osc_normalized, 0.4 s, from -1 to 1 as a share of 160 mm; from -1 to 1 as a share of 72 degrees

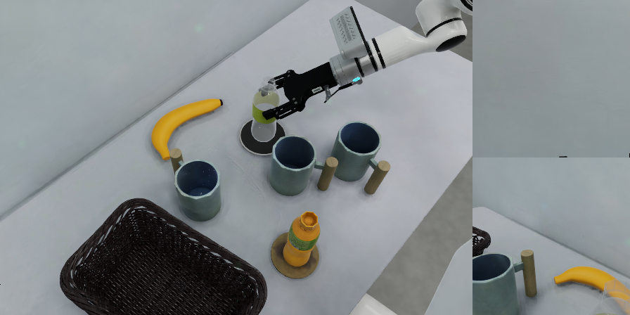R 456 -210 117, 61 61 -50, 71 -71 0, 54. L 438 381 243, 92 7 38, 1 -99 15, 62. Camera 174 225 709, 35 -41 -84, -77 -64 0

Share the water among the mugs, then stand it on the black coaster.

[-0.002, -0.004, -0.009, 0.000, 0.000, 0.000, 0.59, 0.000, 0.000, 0.000, 0.000, 0.000, 0.000, -1.00]
